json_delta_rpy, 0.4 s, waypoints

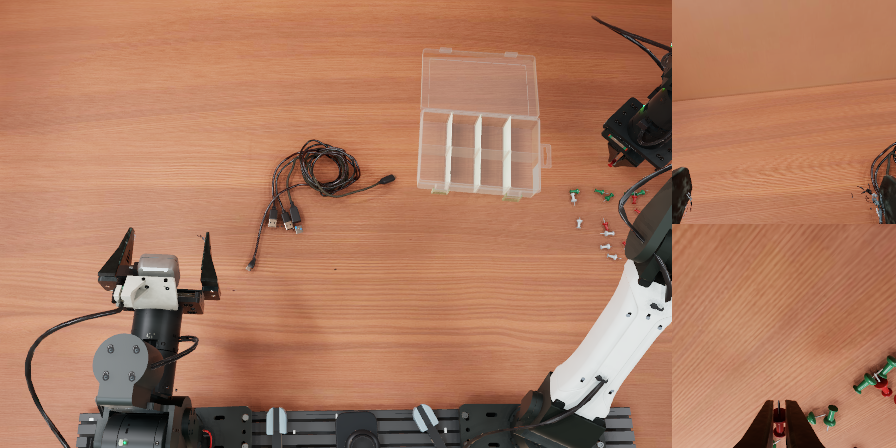R 406 -426 44, -3 2 -100, -74 -67 1, 7. L 244 240 174, 100 -3 -9, -4 -99 -13, 93. Camera 43 19 881, 30 1 -96, -1 -100 -1

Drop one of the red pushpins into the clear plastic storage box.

{"right": {"position": {"x": 4.1, "y": -2.9, "z": 10.0}, "rotation": {"roll": -0.8, "pitch": -0.6, "yaw": 0.3}, "grip": 0.00}, "left": {"position": {"x": 0.0, "y": 0.0, "z": 0.1}}}
